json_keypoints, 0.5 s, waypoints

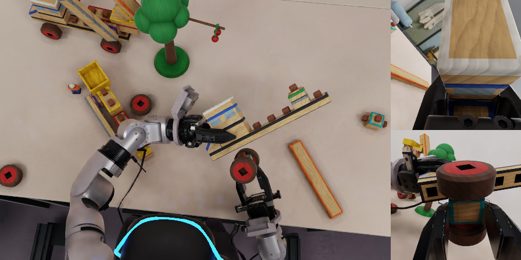R 215 -125 135, 82 41 39, 27 -89 37, 31. L 285 -84 164, -4 -96 26, -51 25 83, 31. Camera 75 -31 917, 27 2 -96, 9 -100 0
{"right": {"points": [116.3, -173.9, 88.2, 208.2, -101.8, 126.0, 221.8, -147.2, 144.9]}, "left": {"points": [289.6, 31.9, 132.3, 272.1, -77.5, 185.2, 298.1, -90.1, 142.7]}}

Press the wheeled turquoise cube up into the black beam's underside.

{"right": {"points": [117.4, -160.2, 92.9, 216.2, -104.7, 133.7, 220.9, -122.5, 141.5]}, "left": {"points": [290.0, 32.2, 132.0, 280.8, -80.9, 172.0, 290.9, -85.9, 155.5]}}
